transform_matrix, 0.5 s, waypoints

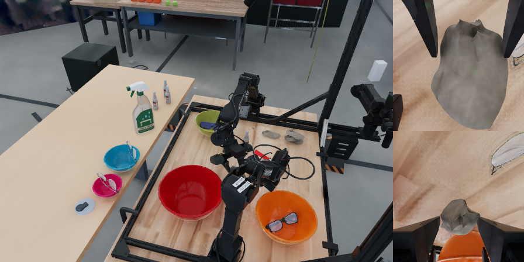R 28 52 87, -36 37 -86, -72 -69 1, 53. L -17 99 112, 53 -53 -66, -71 -70 -1, 79. Camera -33 887 981, 21 -74 -64, -96 -27 0
right matrix: 0.588 -0.723 -0.364 0.028 -0.622 -0.691 0.369 0.052 -0.518 0.009 -0.856 0.087; gripper: 0.053
left matrix: 0.462 -0.712 0.528 -0.017 -0.477 -0.702 -0.529 0.099 0.747 -0.007 -0.664 0.112; gripper: 0.079

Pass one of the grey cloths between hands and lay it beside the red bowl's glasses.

right matrix: 0.588 -0.723 -0.363 0.028 -0.621 -0.691 0.369 0.052 -0.518 0.009 -0.855 0.087; gripper: 0.047
left matrix: 0.464 -0.713 0.526 0.002 -0.479 -0.701 -0.528 0.081 0.745 -0.008 -0.667 0.089; gripper: 0.080
